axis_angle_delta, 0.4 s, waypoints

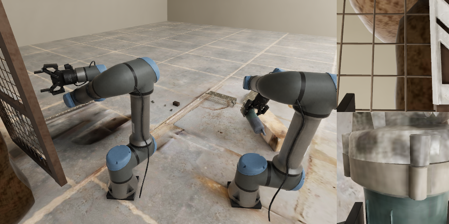R 434 -410 214, 2 34 -94, 14 -93 -34, 71. L 150 698 524, -54 84 0, -1 -1 -100, 87. Camera -706 17 900, 86 6 -51, 8 -100 0

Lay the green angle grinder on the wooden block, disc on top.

right position: 5.7 -8.7 -1.2; rotation: -0.99 -0.15 -0.01 28.4; gripper: 3.1
left position: 0.0 0.0 0.0; rotation: 0.77 -0.64 -0.01 0.1; gripper: 8.7
